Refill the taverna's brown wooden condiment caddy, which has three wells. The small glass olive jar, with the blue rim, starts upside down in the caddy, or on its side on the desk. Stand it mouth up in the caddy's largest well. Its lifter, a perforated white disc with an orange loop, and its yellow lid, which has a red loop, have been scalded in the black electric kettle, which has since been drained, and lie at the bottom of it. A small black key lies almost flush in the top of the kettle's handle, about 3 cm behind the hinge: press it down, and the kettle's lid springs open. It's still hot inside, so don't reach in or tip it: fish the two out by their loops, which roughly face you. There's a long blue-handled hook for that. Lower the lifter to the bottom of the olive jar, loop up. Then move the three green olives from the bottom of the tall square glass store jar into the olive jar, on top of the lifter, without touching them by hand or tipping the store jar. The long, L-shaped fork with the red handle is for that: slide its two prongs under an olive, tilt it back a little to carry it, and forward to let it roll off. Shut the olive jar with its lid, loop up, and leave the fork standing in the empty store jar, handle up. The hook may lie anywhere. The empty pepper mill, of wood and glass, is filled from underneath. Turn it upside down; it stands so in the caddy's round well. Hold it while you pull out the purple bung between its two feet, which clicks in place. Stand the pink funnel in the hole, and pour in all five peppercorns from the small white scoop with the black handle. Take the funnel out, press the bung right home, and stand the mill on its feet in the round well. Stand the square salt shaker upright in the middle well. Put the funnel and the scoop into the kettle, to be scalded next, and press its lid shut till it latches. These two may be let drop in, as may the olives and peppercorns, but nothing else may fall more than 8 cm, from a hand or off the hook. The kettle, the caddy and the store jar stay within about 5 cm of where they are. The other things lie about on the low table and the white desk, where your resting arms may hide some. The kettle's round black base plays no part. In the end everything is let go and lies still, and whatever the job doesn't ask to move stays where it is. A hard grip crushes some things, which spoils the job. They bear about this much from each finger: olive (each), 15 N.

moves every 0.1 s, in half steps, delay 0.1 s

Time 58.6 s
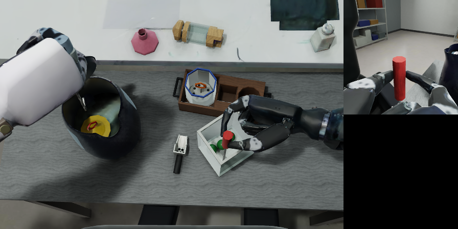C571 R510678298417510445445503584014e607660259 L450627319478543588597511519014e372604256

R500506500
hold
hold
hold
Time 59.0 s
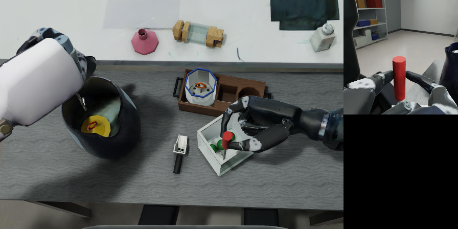C571 R510679298417510445445503584014e606660259 L450627319478543588597511519014e372604256

R500504500
R500506500
R500508500
R500510500
R500510500
R500510498
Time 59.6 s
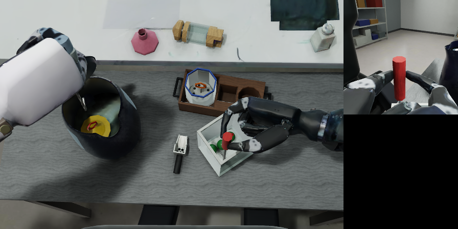C571 R510680298417510445446503584014e606661259 L450627319478543588597511519014e372604256

R500510500
R500510500
R500510500
R500510498
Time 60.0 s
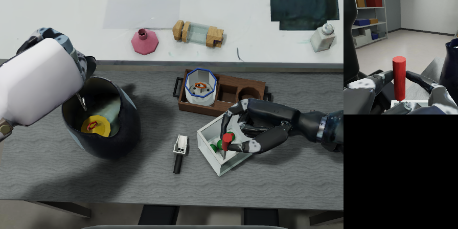C571 R511682298417510446446503584014e606662259 L450627319478543588597511519014e372604256

R500510500
R500510500e494516492
R500510500e494518490
R500514500
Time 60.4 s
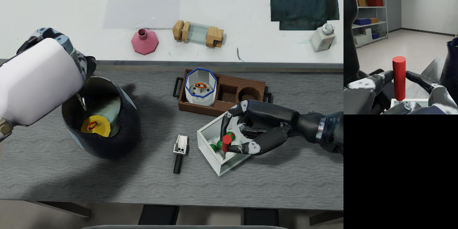C571 R510683298417510445445502583014e605663258 L450627319478543588597511519014e372604256

R500516500
R500500500500500500490
hold
hold
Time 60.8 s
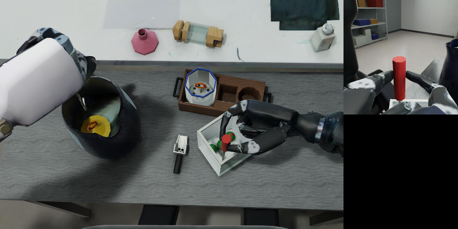C571 R510683298417510445445502584014e604665258 L450627319478543588597511519014e372604256

hold
R498498502
R496494502500496498490
R490494510
R487494519
R483496525
R481496525
